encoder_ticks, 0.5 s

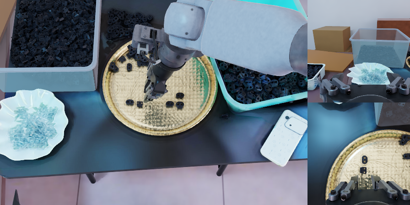R joints 38 59 -106 68 70 -25 -45, 576 -173 48, 6 30 -95, 94 -34 -5, 28. L joints 100 -76 -32 -129 -11 14 2, 416 194 144, 95 -18 -25, -18 -98 2, 90. Camera 165 -58 915, 40 -13 -90, -31 -95 0
2481,2724,847,2823,2841,1769,1537,28,3191,1178,1682,577,1918,2207,2069,90

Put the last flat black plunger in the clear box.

2452,2743,850,2802,2846,1776,1548,28,3191,1178,1682,577,1918,2207,2069,90
